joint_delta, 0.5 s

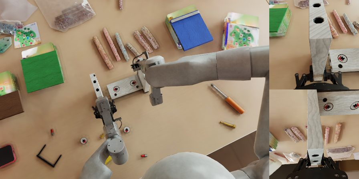R joints 94 30 -112 -101 -36 -7 61, 495 -84 166, 50 1 -87, -3 100 0, 20. L joints -6 30 59 -107 -47 9 61, 417 107 65, 86 3 -50, 3 -100 0, 20. Camera 130 64 1126, 27 -9 -96, -32 -95 0

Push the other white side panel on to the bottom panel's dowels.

R500500500500500500500480 L504453502528529502507480
